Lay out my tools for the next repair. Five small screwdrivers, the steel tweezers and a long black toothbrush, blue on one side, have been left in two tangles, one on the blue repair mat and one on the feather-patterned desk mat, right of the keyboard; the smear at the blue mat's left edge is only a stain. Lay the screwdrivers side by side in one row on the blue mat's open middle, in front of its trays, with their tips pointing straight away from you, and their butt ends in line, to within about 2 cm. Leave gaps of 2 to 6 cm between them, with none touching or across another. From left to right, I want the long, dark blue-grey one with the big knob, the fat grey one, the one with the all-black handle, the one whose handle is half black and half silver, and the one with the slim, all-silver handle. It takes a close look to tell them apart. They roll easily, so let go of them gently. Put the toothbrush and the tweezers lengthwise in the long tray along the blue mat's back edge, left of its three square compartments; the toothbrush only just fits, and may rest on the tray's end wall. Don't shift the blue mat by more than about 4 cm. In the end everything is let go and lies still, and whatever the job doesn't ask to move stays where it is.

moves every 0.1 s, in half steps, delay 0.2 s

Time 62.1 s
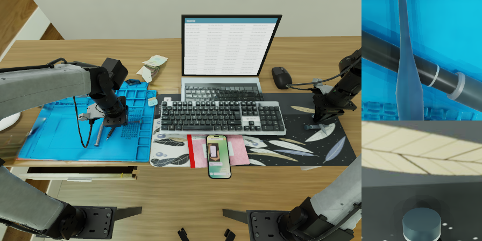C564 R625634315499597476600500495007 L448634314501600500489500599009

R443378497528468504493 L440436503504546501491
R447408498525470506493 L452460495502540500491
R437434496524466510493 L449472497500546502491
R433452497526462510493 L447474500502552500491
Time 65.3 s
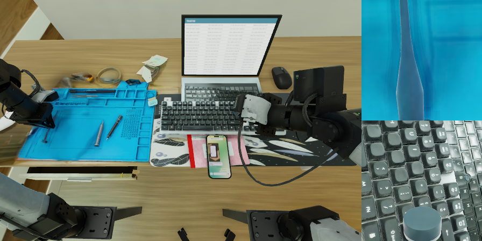C564 R543605308450572548520455587008 L381633311501599488600499498009

R462466506527480508493 L489508504
R464468506526480510493 L489508504
R466470505526482510493 L489510504
R466468507526482510493 L491510502
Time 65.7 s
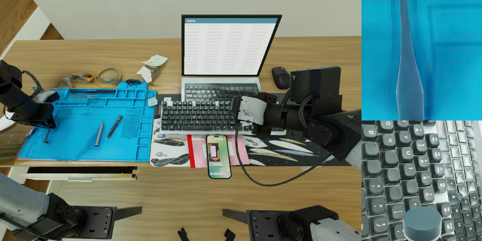C564 R539604309446569549515450585008 L381634311500599489600499498009

R468466505524484510493 L491508502
R476464507523486509493 L491504502
R482466506519488508493 L491502502
R484468507517490508493 L491502502
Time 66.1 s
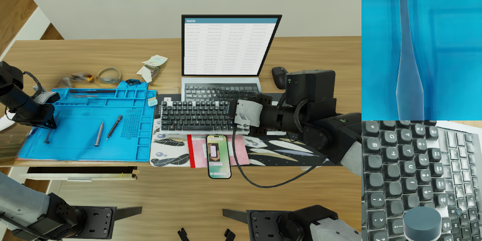C564 R536604308443566549511447584008 L381635311500599489600500498009

R485470505517492508493 L491502502
R487470505517492508493 L492502500
R488474506515492506493 L494502501
R491482504509494504493
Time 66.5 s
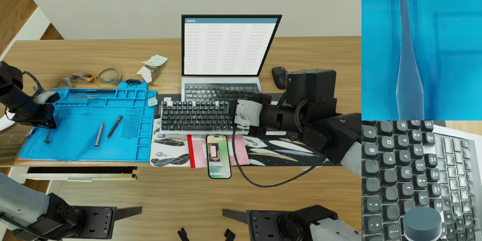C564 R535603309441564550511445583008 L381635311500599490600500498009

R495492503506498501493
R498496500
hold
hold
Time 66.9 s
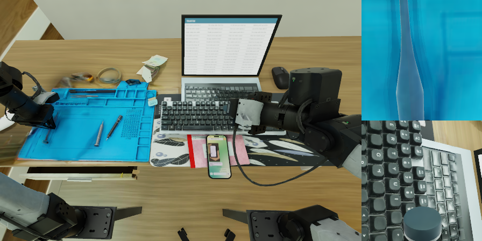C564 R534600309438559552509440580008 L380635311499599490600500497009

R502504500
R502506500
R502506500
R502504500
R502502500
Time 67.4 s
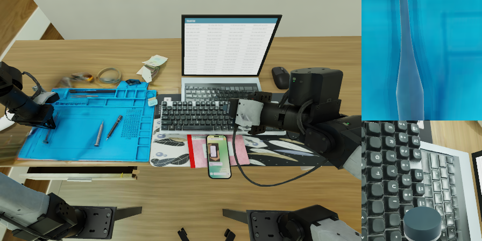C564 R534600309438559552509440579008 L380635311499599490600501497009

R502502502
R503502503
R503502503
R494500501500496500493 L500498500500500500535
R486500499502490500493 L500500500500500500535
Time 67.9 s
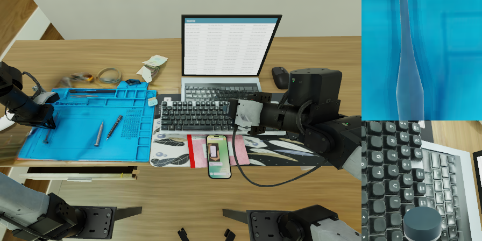C564 R534600309438559552509440579008 L380636311499599490600501497009

R464498496508478500493 L500498500500500500525
R444496495516466502493
R426490493524454503493 L500488500
R417484493530450505493 L500480500
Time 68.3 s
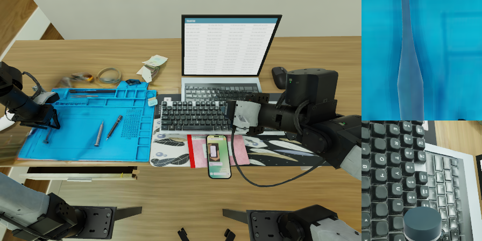C564 R533600309438559551507440579008 L380636311499599490600501497043

R415480493535448508493 L502456500
R415476495539448511493 L502434502
R423474497538454513493 L522418503503500495500
R429474496536458512493 L543408500504500491500
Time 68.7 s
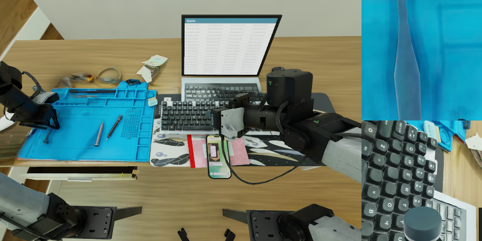C564 R520601307426554540489431572008 L380634311500599489600500497043

R437474496534464512493 L558406497504500484500
R442476495532466511493 L579416497505498479500
R444478495532468511493 L595430499506498473500
R442480495532468513493 L606440495505496468500
